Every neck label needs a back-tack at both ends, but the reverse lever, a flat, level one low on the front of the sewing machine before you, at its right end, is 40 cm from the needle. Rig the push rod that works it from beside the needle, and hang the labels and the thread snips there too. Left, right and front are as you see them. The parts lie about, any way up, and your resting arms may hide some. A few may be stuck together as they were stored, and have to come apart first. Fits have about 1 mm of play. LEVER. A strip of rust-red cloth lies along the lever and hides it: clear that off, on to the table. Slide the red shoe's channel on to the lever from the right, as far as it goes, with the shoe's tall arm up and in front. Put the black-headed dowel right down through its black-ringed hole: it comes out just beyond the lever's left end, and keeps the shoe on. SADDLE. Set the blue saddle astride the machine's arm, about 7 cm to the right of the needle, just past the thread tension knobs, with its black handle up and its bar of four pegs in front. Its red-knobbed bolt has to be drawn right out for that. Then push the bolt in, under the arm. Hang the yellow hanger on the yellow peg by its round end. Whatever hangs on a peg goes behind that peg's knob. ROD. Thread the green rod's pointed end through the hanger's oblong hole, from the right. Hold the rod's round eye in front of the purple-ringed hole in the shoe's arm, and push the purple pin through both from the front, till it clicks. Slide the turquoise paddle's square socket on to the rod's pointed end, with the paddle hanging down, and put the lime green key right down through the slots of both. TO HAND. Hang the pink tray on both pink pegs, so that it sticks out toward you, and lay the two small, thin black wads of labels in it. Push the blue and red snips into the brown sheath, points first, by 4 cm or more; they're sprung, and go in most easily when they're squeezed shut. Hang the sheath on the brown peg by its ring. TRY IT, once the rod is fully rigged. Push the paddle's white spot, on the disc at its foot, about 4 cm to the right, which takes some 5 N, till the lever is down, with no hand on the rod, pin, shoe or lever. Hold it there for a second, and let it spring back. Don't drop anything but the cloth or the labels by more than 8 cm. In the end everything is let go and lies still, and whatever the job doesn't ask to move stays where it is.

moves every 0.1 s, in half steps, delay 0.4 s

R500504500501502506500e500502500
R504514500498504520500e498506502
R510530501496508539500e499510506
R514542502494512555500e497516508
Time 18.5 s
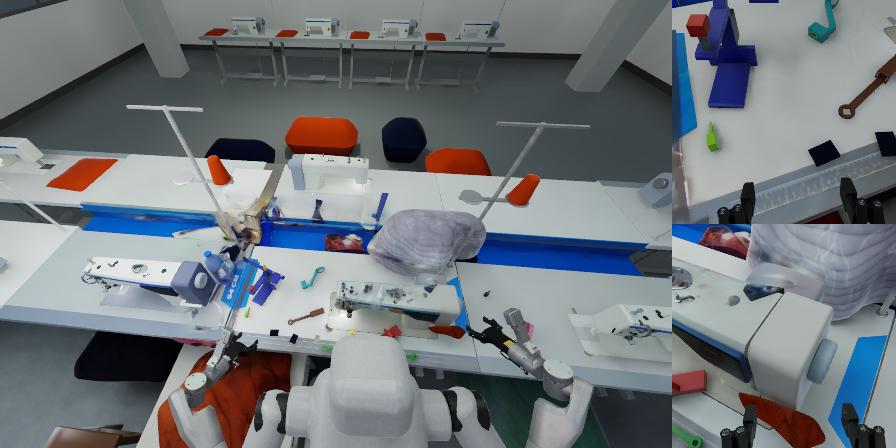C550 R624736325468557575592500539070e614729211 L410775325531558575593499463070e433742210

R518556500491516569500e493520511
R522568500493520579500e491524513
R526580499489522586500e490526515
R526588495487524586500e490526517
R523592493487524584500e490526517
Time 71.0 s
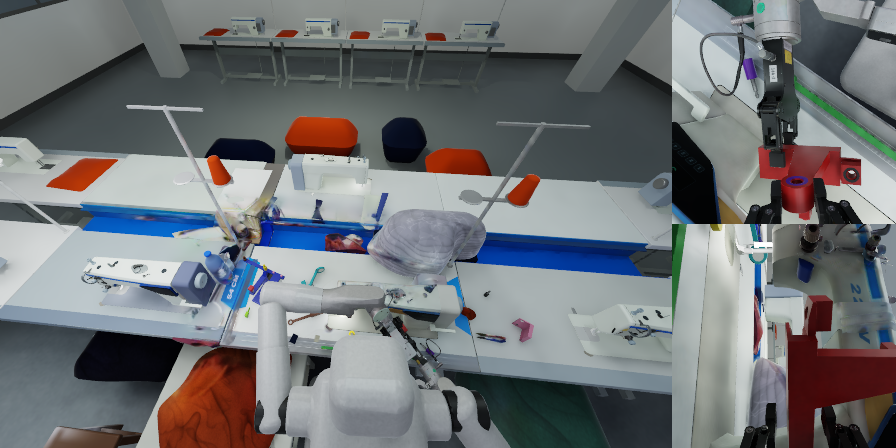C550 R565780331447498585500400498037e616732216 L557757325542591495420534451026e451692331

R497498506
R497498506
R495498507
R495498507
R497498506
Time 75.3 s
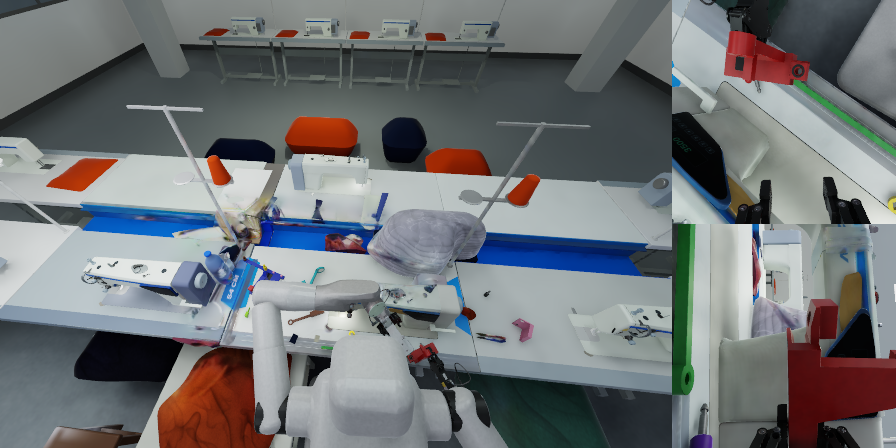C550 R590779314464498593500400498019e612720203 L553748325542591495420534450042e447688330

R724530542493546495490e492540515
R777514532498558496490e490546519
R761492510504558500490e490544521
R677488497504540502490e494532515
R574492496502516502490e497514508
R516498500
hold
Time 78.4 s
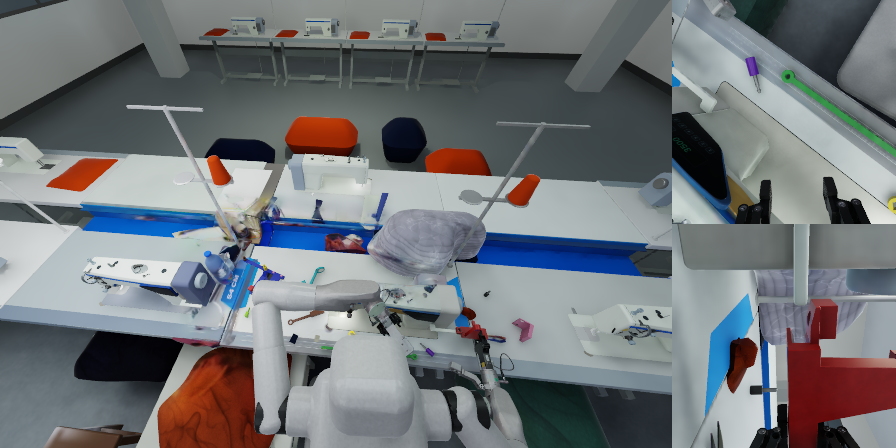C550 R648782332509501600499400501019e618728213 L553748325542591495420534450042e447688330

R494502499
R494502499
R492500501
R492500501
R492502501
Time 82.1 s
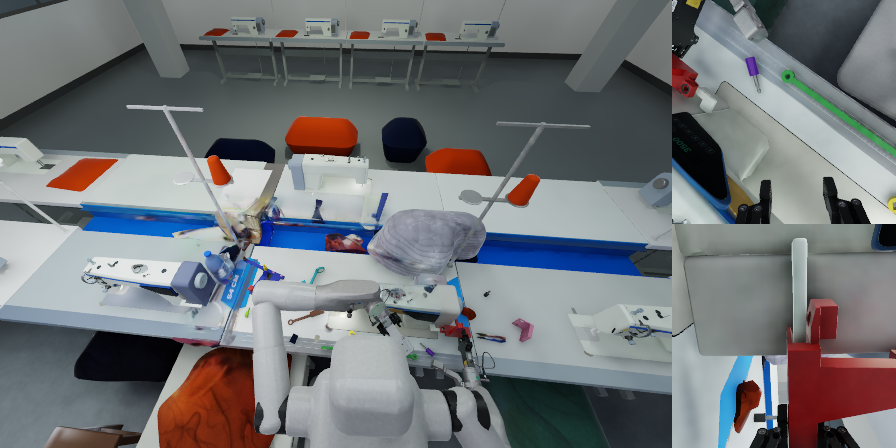C550 R631783334509501600501400501019e612729210 L553748325542591495420534450043e447688330

R482498502
R482498504
R484498504
R486498502
R486498502
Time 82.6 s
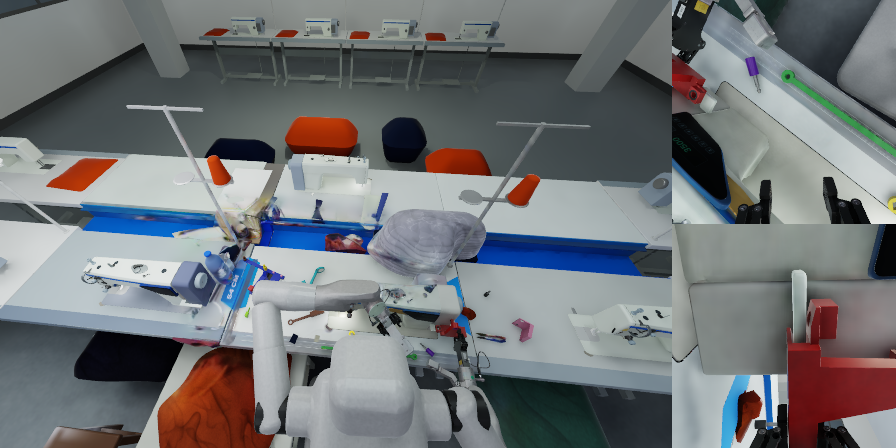C550 R627783334509501600501400501019e611730209 L553748325542591495420534450043e447688330

R486498504
R488498503500498498490
R488498503
R492498501
R492498501
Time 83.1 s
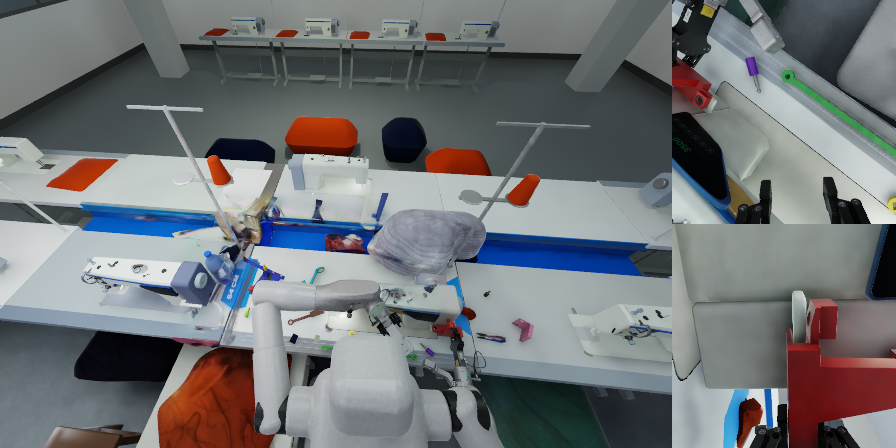C550 R623783334509501600501400501019e610730208 L553748325542591495420534450043e447688330

R494498501
R494498503
R492498503
R492498501
R490498503
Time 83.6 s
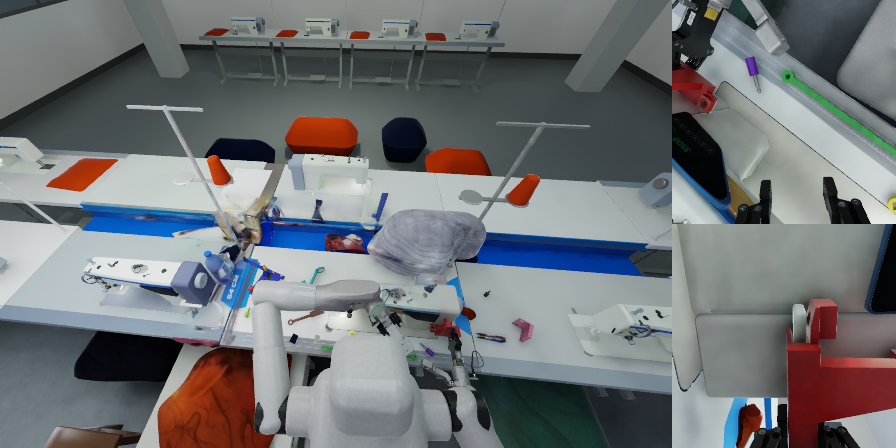C550 R621783334509502600500400502019e609730208 L553748325542591495420534450043e447688330

R492498503
R494498503
R492498501
R492498501
R490498503502498502490
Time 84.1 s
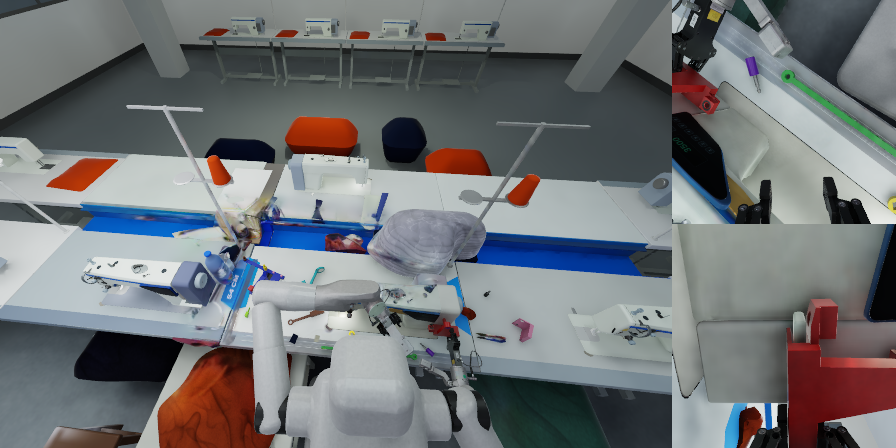C550 R620783335509502600500400502019e609730208 L553748325542591495420534450043e447688330

R488498503
R492500503
R496498500
R496498500
R494498501
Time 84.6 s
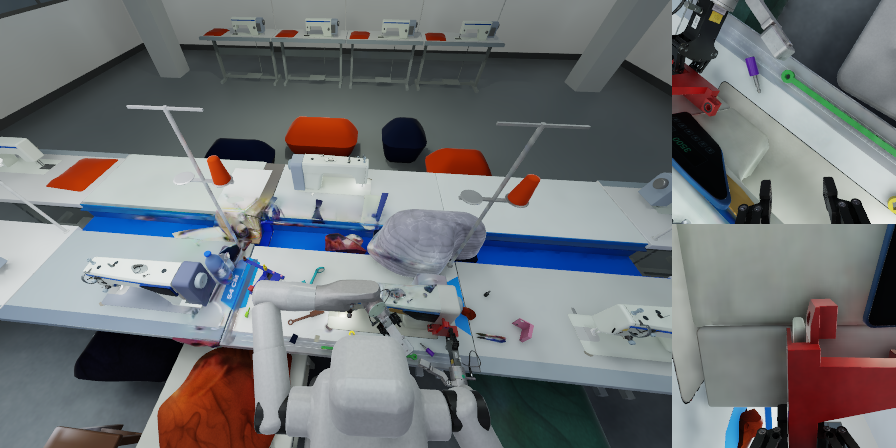C550 R619783335509501600500400501019e609731208 L553748325542591495420534450043e447688330

R494498503
R496498502
R496498500
R496498500
R498498500
R500498500502500502490
R500498500502500502514
R500498500500500502508
R502498500500500502505
hold
R504500500
R504502500
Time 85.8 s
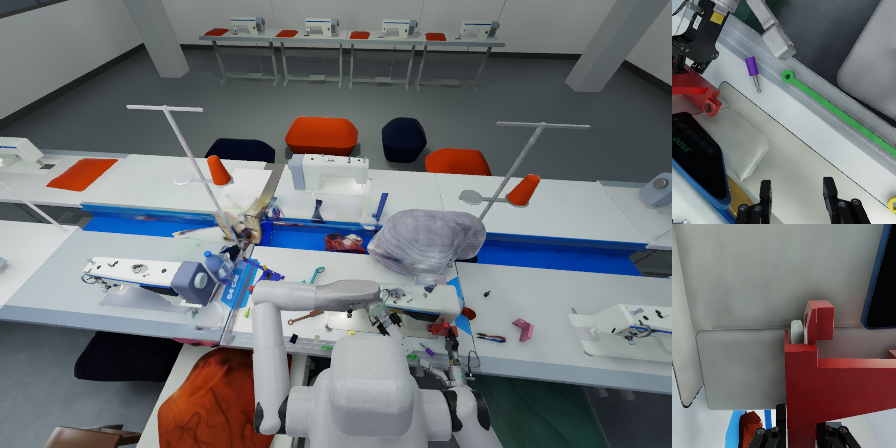C550 R618782335508500600501400500028e608731208 L553748325542591495420534450043e447688330

R503500488
R499498476
R497500470
R497500470
R497500470
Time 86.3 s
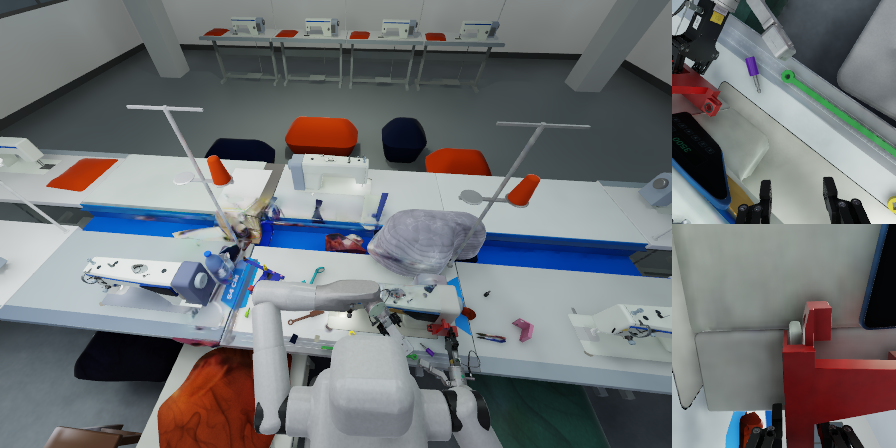C550 R618782334508500600501400500028e608731208 L553748325542591495420534450043e447688330

R495500468
R495500472
R498462480
R498422486
R499404490
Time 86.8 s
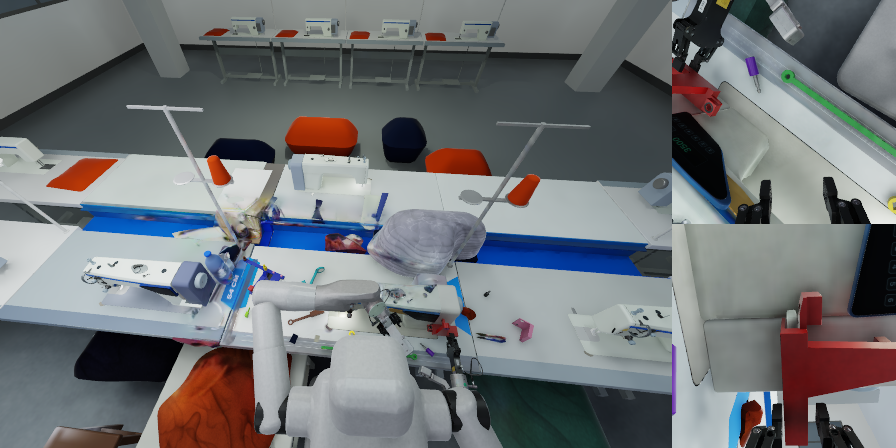C550 R618782327508500600501400500028e607725204 L553748325542591495420534450043e447688330

R499404492
R498444496
R496484496
hold
hold
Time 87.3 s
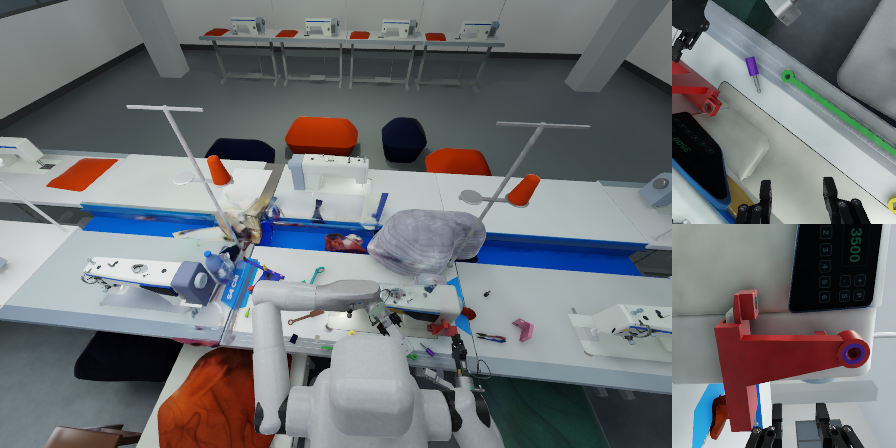C550 R618764324509500600502400500028e607715199 L553748325542591495420534450043e447688330

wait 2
R502500502498500498500e502500500
R509502509494498497500e504500502
R518504516489496495500e506500503
R525502523487494495500e509502505
R529500529483494492500e511502507
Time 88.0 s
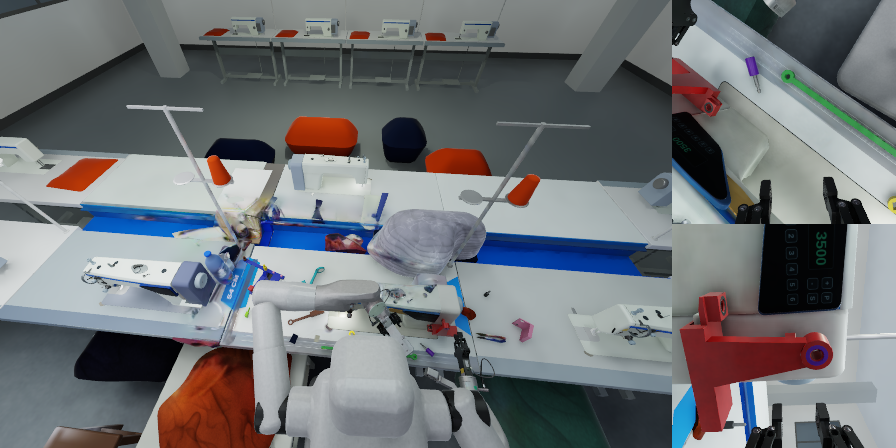C550 R618762324508501600501400501028e607711197 L553748325542591495420534450043e447688330

R536496532481494488500e515502508
R538492532479492488500e515502510
R541490528476492486500e515502510
R545484523474492483500e517500510
R546480519474494481500e517500510
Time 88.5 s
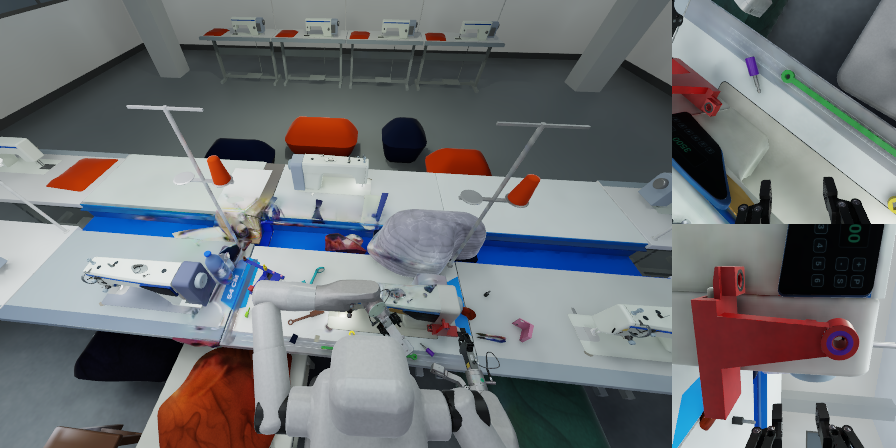C550 R624765328505514599496401515028e609711198 L553748325542591495420534450043e447688330

R546474513474494479500e517500510
R545472507476496479500e515500510
R545468503478498478500e515500510
R540470498478498480500e513500509
R536468496482498482500e511500509
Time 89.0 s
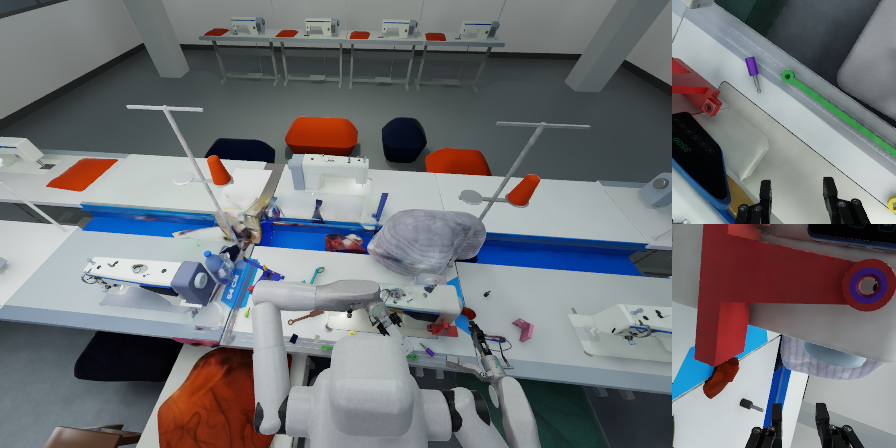C550 R637763333504542591479411541028e613711201 L553748325542591495420534450043e447688330

R532472495486498485500e509500507
R522478496489500489500e507500505
R514486496493500493500e504500504
R502490502e502500502
hold
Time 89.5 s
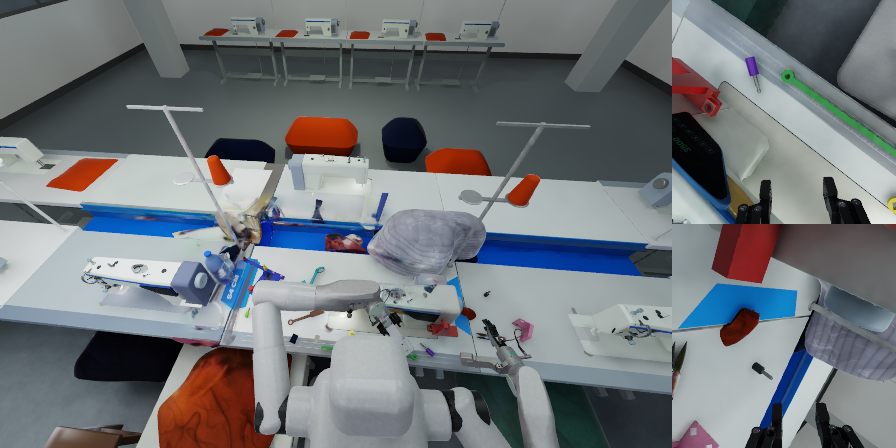C550 R647757331511557581465426557028e616711202 L553748325542591495420534450043e447688330

hold
hold
hold
hold
hold
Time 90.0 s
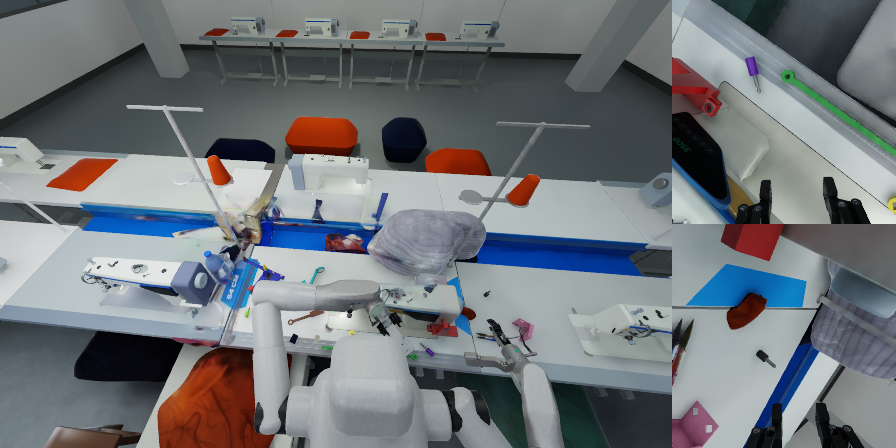C550 R649755331513559579462429559028e617712204 L553748325542591495420534450043e447688330

R500502504e500506502
R505508511502498498500e505518510
R511516525e510532521
R516520540502496498500e518548534
R520520556503494494500e524558550
R524522570503494492500e527562561
R523520582503492490500e528564575
R526514592500490486500e532560587
R529506599500490484500e533552597
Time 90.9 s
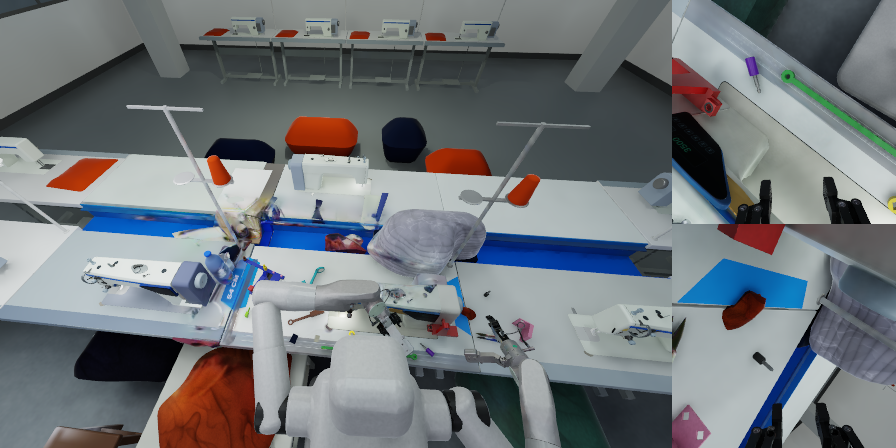C550 R653759338513558580458430558027e620719211 L553748325542591495420534450043e447688330

R533492603500492480500e531540603
R539482602497494476500e532526605
R545470598497494474500e530514605
R552458589495496474500e527502600
R559450578495500474500e524492592
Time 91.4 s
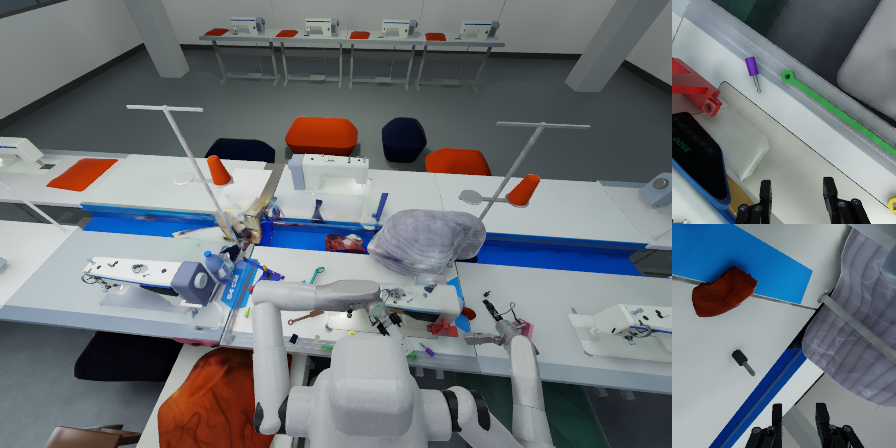C550 R659764357515558580445438556027e627731229 L553748325542591495420534450043e447688330

R559444566497502474500e521484578
R556446550495502476500e517480565
R550450537496504480500e514480553
R539458526498504486500e510484537
R522476514499502492500e506490521
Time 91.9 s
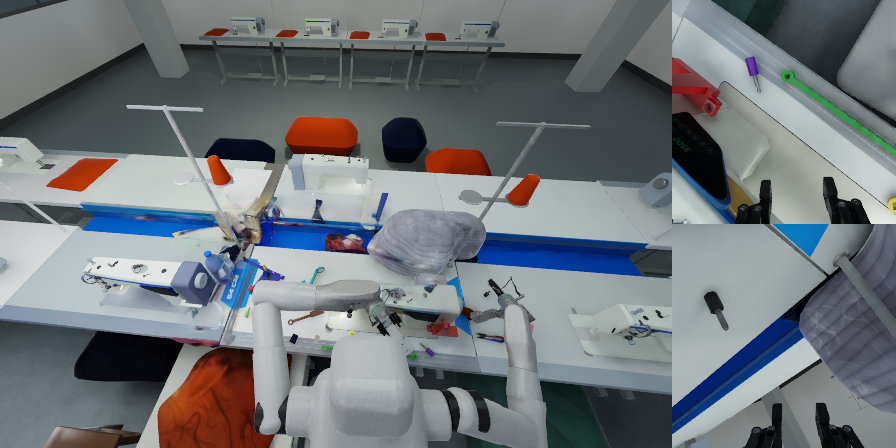C550 R673757378527558577431456558027e633734252 L553748325542591495420534450043e447688330

R509490505e503496510
hold
hold
R500504500
R500506500
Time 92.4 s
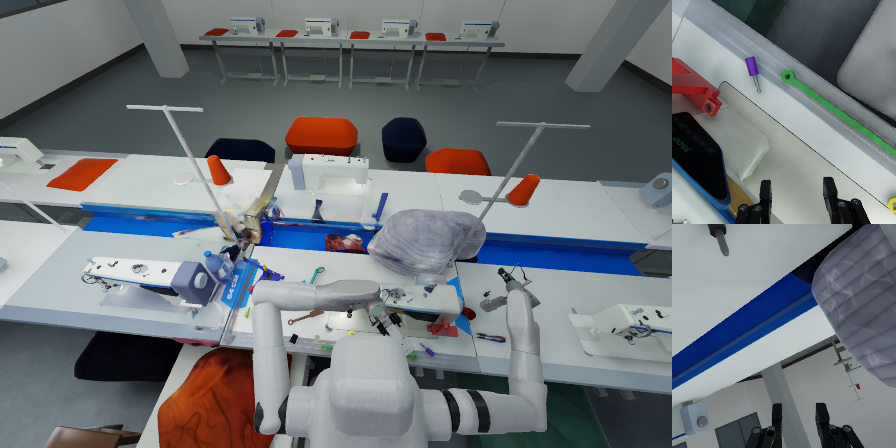C550 R682748384536556574427467560027e636730262 L553748325542591495420534450043e447688330

hold
hold
hold
hold
R508522495494504503500e497504508
R519580486479514508500e485518532
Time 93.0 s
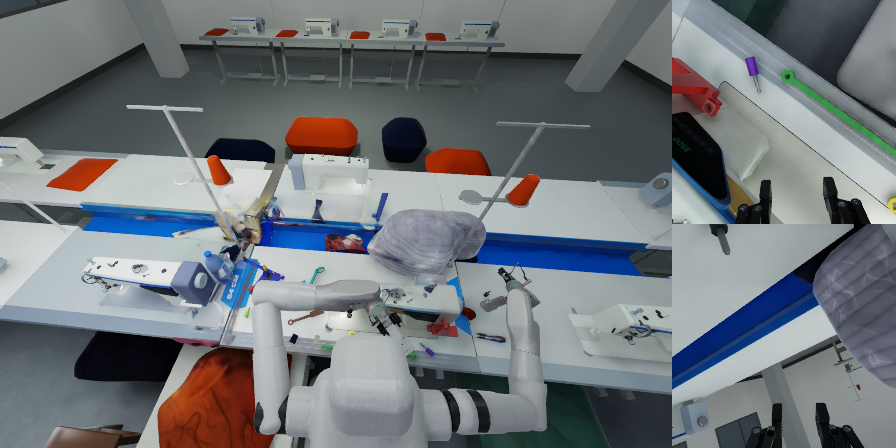C550 R683748384537556574427468560027e636730263 L553748325542591495420534450043e447688330

R516642476459522512500e470532562
R492666479447520514500e461534585
R465646490447514512500e456524595
R452602501454506507500e459512589
R461552508472502503500e470504562
R481514510490500503500e487500528
R495500507
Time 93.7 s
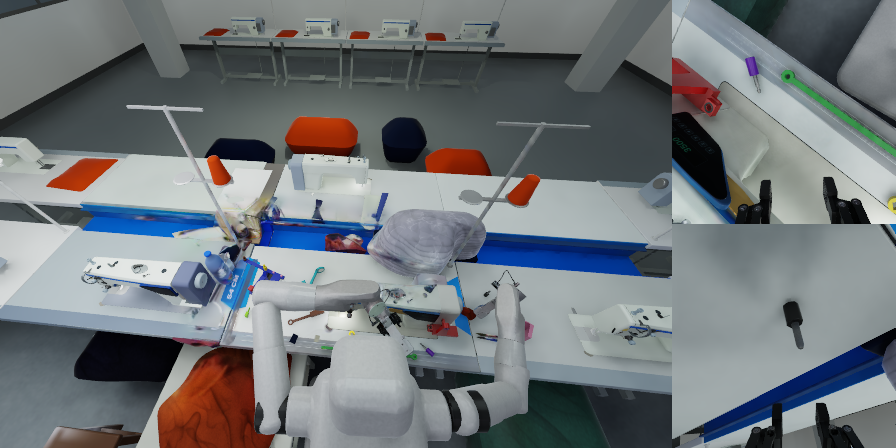C550 R684782377541582540440491580027e630735275 L553748325542591495420534450043e447688330

hold
hold
hold
hold
R504510504500500500507
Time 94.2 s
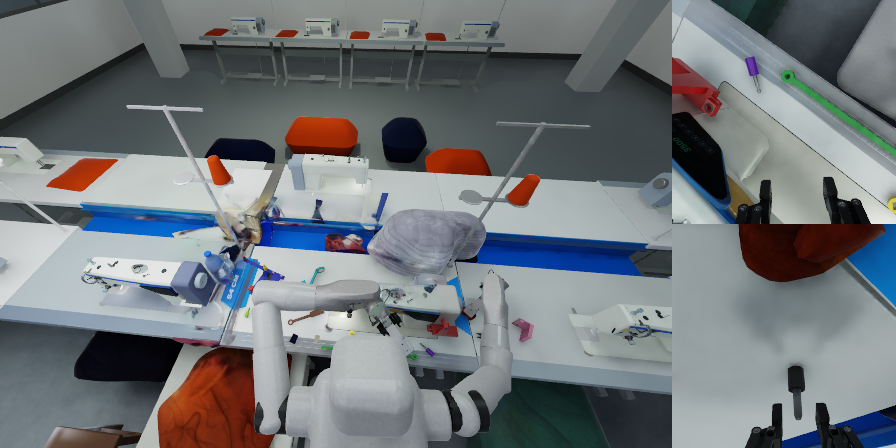C550 R680788378540587529441500580027e626736285 L553748325542591495420534450043e447688330

R509520507500500500507
R513524507500502500505
R513524509
R509516507
R509516507
R511520509
R509520507
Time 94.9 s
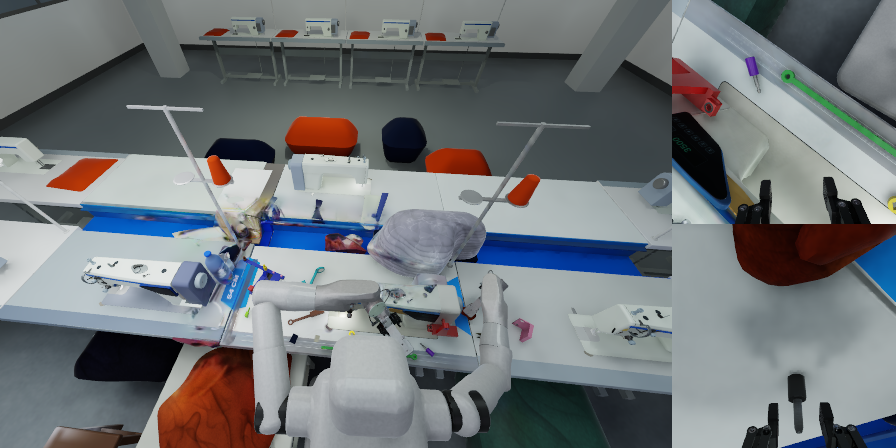C550 R681792379540587529441500580034e626735287 L553748325542591495420534450043e447688330

R509520507
R511522509
R509516507
R502504504500502500473
R500500504500502498473
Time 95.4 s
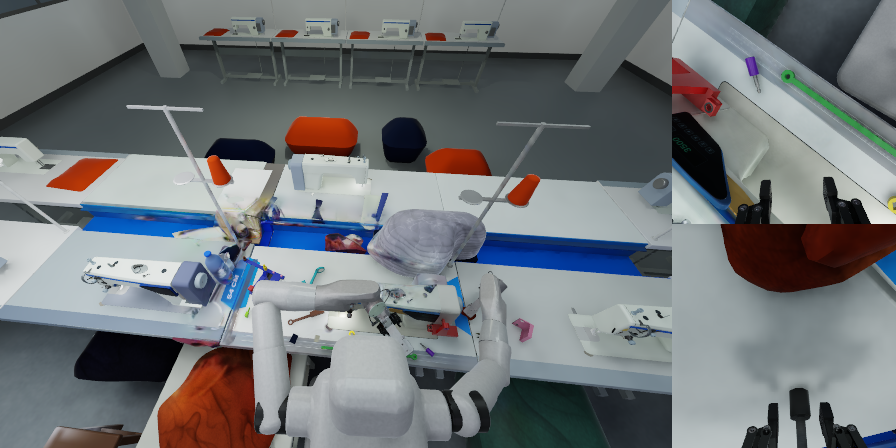C550 R684797381540587529441500581034e625734290 L553748325542591495420534450043e447688330

R500500502500502500484
R498500502500500500492
R500500500500500500492
R500500500500500500492
R500478500
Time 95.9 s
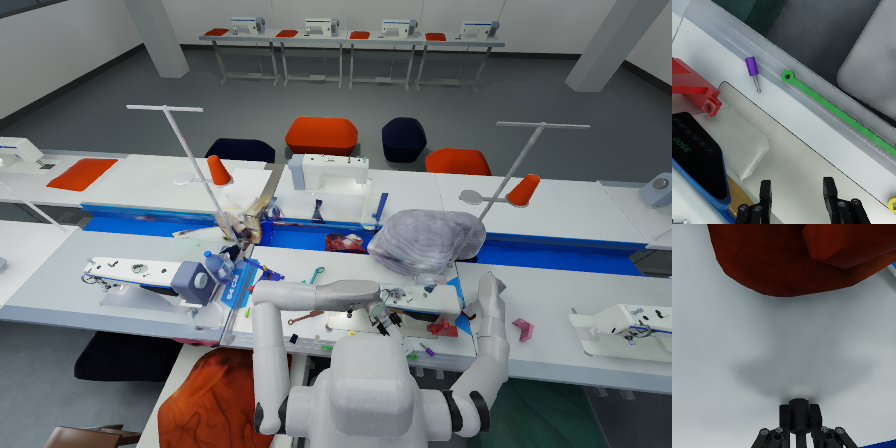C550 R685800382540587529441501581016e625732292 L553748325542591495420534450043e447688330

R500458500
R502444502
R502444502
R502434502e517484490
R502422502e519480492
R510446501
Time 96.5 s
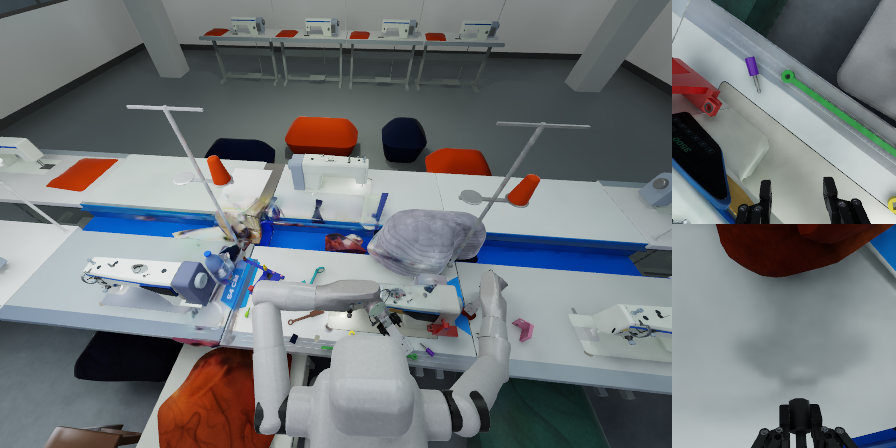C550 R685793382540587528441501581016e625732292 L553748325542591495420534450043e447688330

R504480504
hold
hold
R500502498502502502490e502502496
R497508492505504506490e503506490
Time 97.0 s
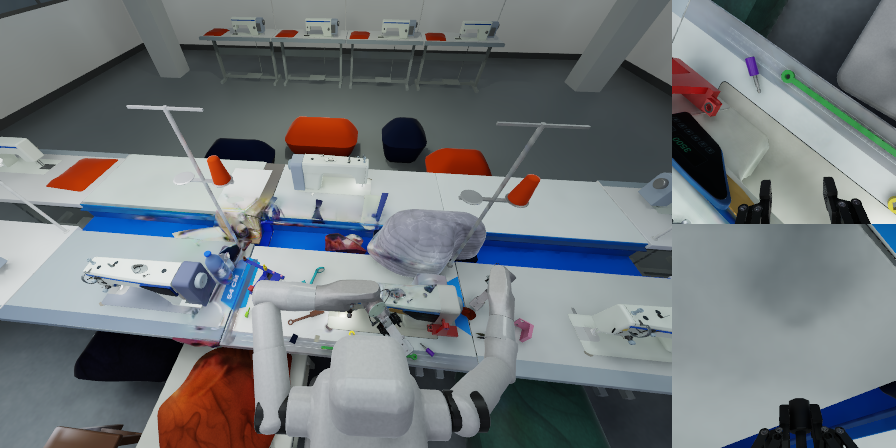C550 R685781382540587529441501581016e628729290 L553748325542591495420534450043e447688330

R494518485507508511490e504512479
R493526475510514519490e503518470
R492532463515518523490e503524457
R493532452517522526490e506526445
R496532442515524529490e507524437
R503522433515528529490e507520431
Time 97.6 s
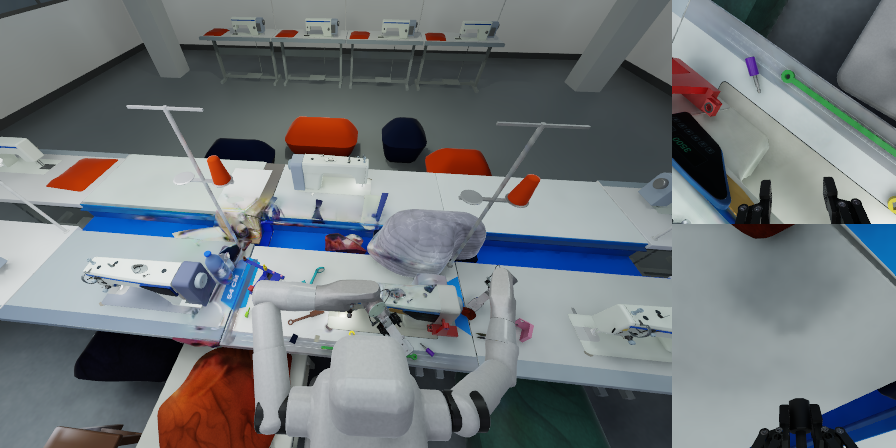C550 R683784380535588531445493583016e628731287 L553748325542591495420534450043e447688330

R506512427517532530490e508518423
R511500420517534530490e507512415
R515486414517534530490e507506413
R517470414517532528490e506498411
R519458413515530527490e506488411
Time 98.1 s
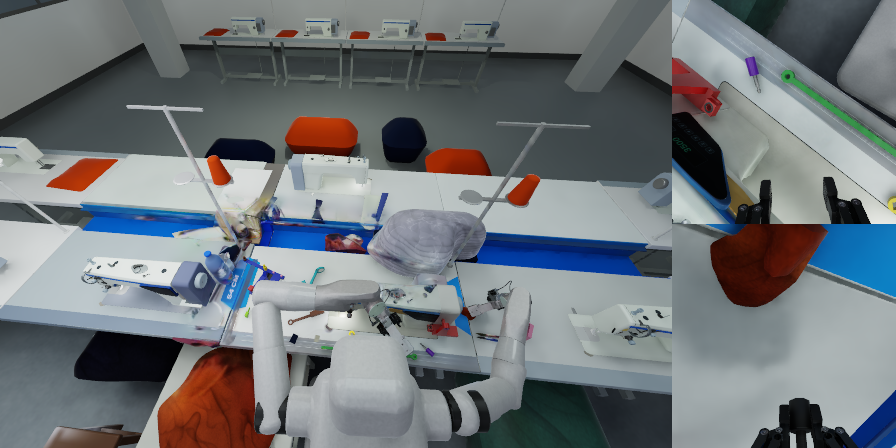C550 R680789367517589542474463589016e630736271 L553748325542591495420534450043e447688330

R515446416515528525490e507480413
R509434421513524523490e505474415
R502428427510520519490e506468423
R497422438510516517490e504462429
R488422447508512515490e505460437
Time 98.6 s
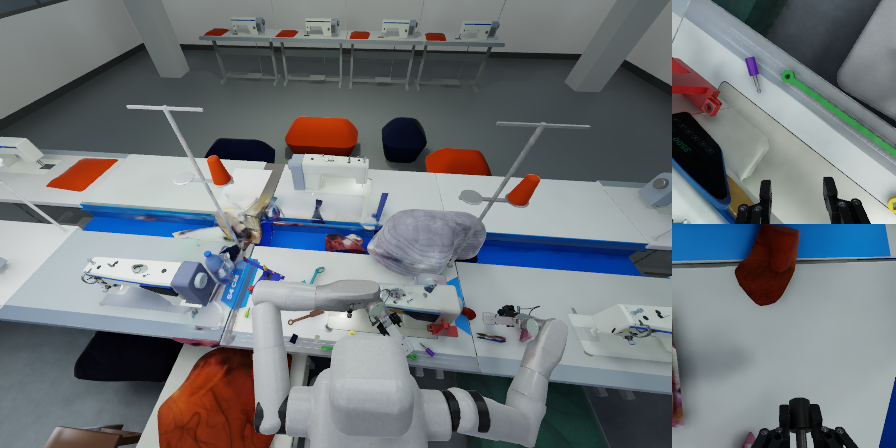C550 R682781350506584554509446584016e631736253 L553748325542591495420534450043e447688330

R483426456505508513490e504458445
R478434464503504512490e503460455
R477444470501502510490e502464464
R478454478501502508490e501470472
R482466486501502506490e502478480
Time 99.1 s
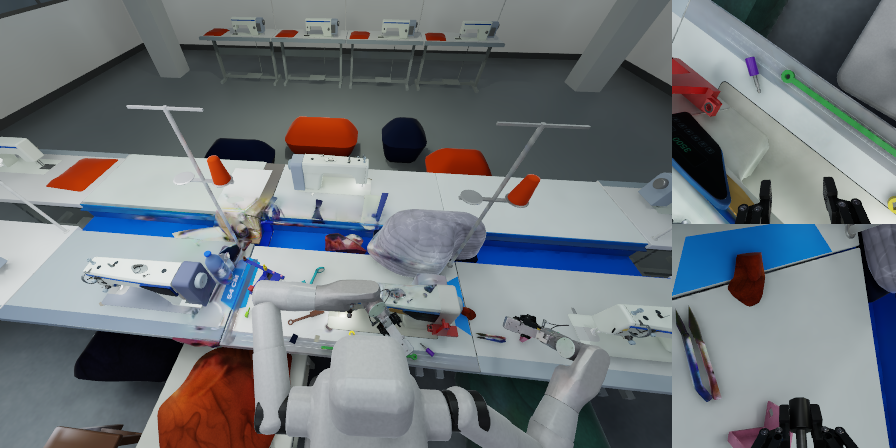C550 R680760336499578563532441574016e632729235 L553748325542591495420534450043e447688330

R489482491e501486488
R496494496e502494496
hold
hold
hold
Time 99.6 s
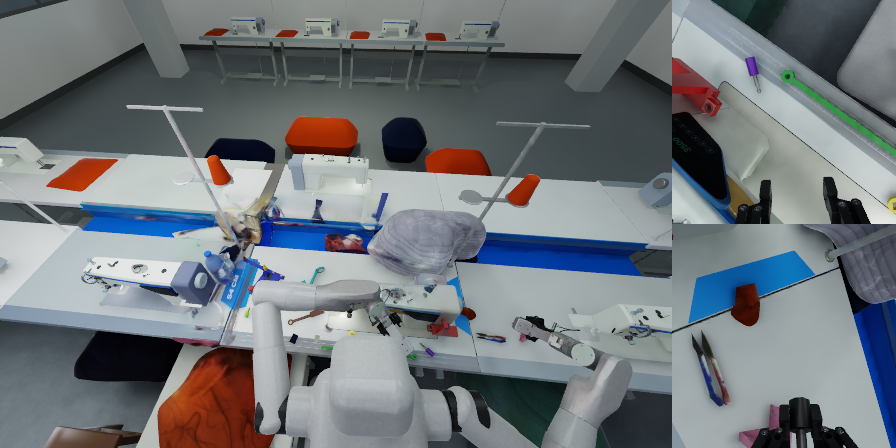C550 R674747331494576565539442571016e633721227 L553748325542591495420534450043e447688330

hold
R496510496503502508490e496504496
R485544492511508525490e480518484
R474590479517518548490e460536466
R464624464523532566490e439548454
R463640454528546575490e420556448
R464650444529556579490e410556451
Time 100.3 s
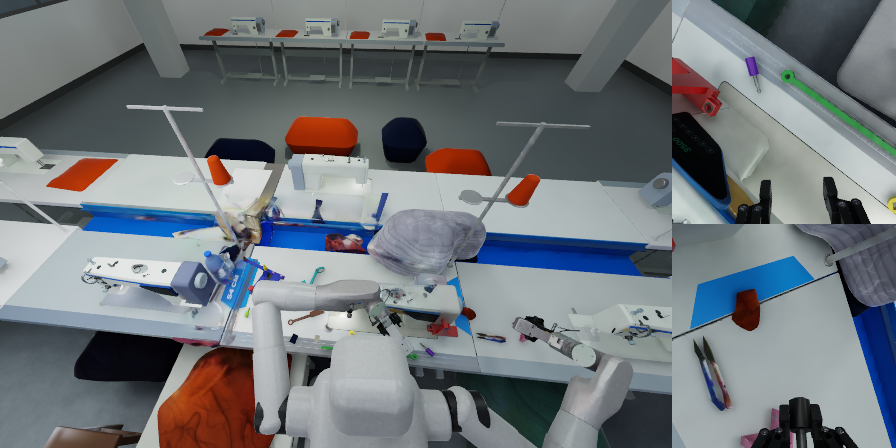C550 R673748331491574567542442570016e631722226 L553748325542591495420534450043e447688330

R471650433525562578490e407550458
R472642431518560569490e414540467
R475618438512550551490e429530478
R479578458505530532490e454518487
R490534481502512514490e481508496
